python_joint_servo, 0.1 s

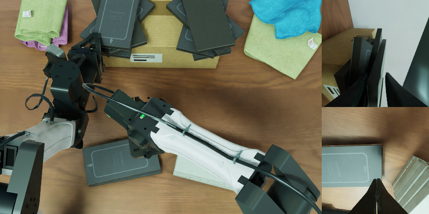R joints 53 109 81 -58 3 41, 233 35 90, 8 2 -100, 19 -98 0, 0. L joints -10 100 39 51 0 -90, 471 176 177, 97 -16 -18, 18 -3 98, 27. Camera 32 11 904, 35 0 -94, 0 -100 0
right.servo_j([0.918, 1.903, 1.420, -1.015, 0.051, 0.718])
right.gripper.move(0.000)
left.servo_j([-0.175, 1.752, 0.687, 0.886, 0.008, -1.575])
left.gripper.move(0.027)

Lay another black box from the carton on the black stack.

left.servo_j([-0.179, 1.744, 0.679, 0.882, -0.002, -1.577])
